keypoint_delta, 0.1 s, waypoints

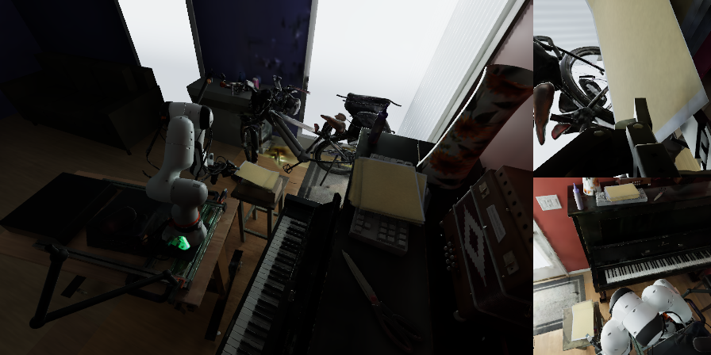R -196 1057 1150, 89 37 25, -36 93 -10, 27. Camera 1102, 0 70 71, 100 0 0

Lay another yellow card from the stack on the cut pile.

R505490501495512497516463503
